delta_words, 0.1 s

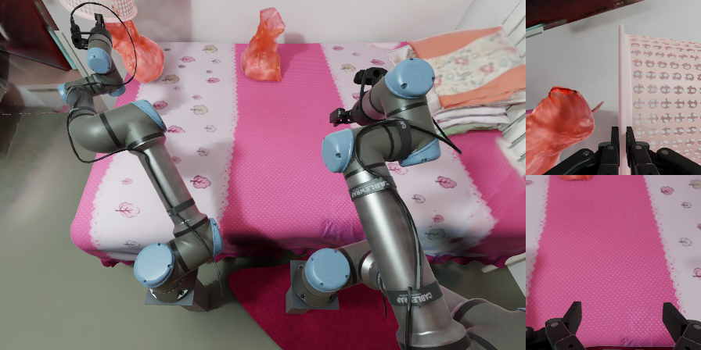R 278 559 560, 0 87 50, 100 2 -4, 88. L -664 569 1143, -32 0 95, 26 -96 8, 10. Camera 1527, 2 83 55, 100 -3 0

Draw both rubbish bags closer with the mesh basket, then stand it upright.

L left 1 down 3 away 35 tipaway 4 tipright 11 close 10
